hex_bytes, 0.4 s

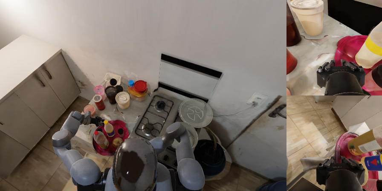R -266 1410 414, -61 72 33, -25 -57 78, 20. L -349 1404 683, 68 71 20, 34 -6 -94, 23. Camera 1422, -2 82 57, 100 2 0

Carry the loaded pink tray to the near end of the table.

8077EB7D08008008009377F37EF8057FE80880D934
